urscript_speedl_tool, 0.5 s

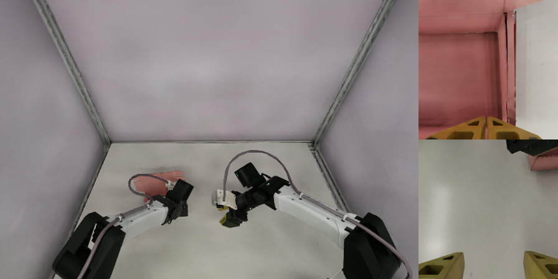R 49 714 332, -66 75 -4, -4 2 100, 40. L -135 808 410, -11 86 50, 99 6 10, 0. Camera 861, 0 71 70, 100 -1 0

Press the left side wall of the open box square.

speedl(in_tool([0.000, 0.000, 0.000, 0.00, 0.00, 0.00]), a=5) # right
rq_move(144) # right
speedl(in_tool([0.005, 0.002, 0.000, 0.00, 0.02, 0.00]), a=5) # left
rq_move(255) # left
